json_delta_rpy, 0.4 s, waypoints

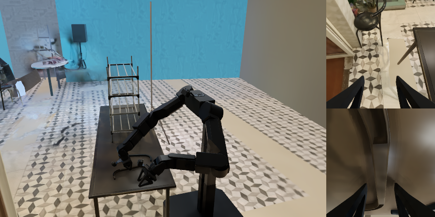R 610 -98 16, -32 -4 -95, 9 -100 1, 43. L 615 362 211, 74 -6 -67, -9 -100 -1, 50. Base. Camera 817 1505 1074, -27 -90 -34, -96 28 0

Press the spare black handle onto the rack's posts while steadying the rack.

{"right": {"position": {"x": -0.2, "y": 0.0, "z": -0.2}, "rotation": {"roll": 0.1, "pitch": -0.1, "yaw": 0.0}, "grip": 0.00}, "left": {"position": {"x": 0.0, "y": -0.1, "z": -0.1}}, "base": {"forward": 0.0, "left": -0.1, "turn_left": 0.0}}
